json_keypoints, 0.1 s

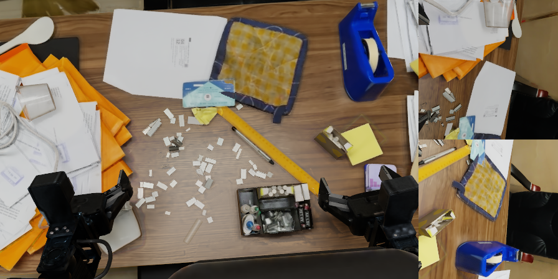R 253 -225 159, 81 11 -58, 13 -99 0, 107. L 271 239 164, 75 -3 -66, 6 -99 11, 97. Camera 167 39 911, 21 -1 -98, -6 -100 0
{"right": {"points": [156.0, -238.6, 228.8, 244.6, -162.5, 159.6, 261.5, -288.0, 159.2]}, "left": {"points": [180.5, 242.7, 242.4, 274.2, 181.0, 170.0, 267.5, 297.0, 157.0]}}

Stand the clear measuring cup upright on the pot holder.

{"left": {"points": [203.6, 250.2, 257.4, 301.9, 197.3, 184.4, 278.6, 309.5, 164.3]}}
